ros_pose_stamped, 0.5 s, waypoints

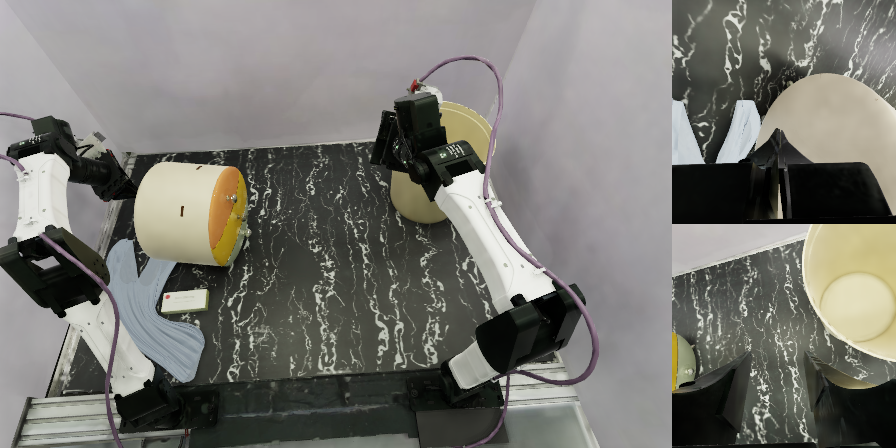R 429 -191 299, 82 5 -57, -11 -96 -24, 54. L 477 407 155, 45 -27 -85, 35 -83 44, 0. Camera -85 -47 869, 52 -3 -85, -6 -100 -1
right_pose: {position: {x: 0.4291, y: -0.1910, z: 0.2992}, orientation: {x: -0.878, y: 0.106, z: -0.459, w: 0.082}}
right_gripper: {position: 0.0538}
left_pose: {position: {x: 0.4772, y: 0.4067, z: 0.1546}, orientation: {x: 0.935, y: 0.227, z: 0.194, w: 0.189}}
left_gripper: {position: 0.0000}

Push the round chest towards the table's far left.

right_pose: {position: {x: 0.4303, y: -0.1159, z: 0.2744}, orientation: {x: -0.867, y: 0.050, z: -0.469, w: 0.161}}
right_gripper: {position: 0.0424}
left_pose: {position: {x: 0.4648, y: 0.3786, z: 0.1396}, orientation: {x: 0.909, y: 0.295, z: 0.103, w: 0.277}}
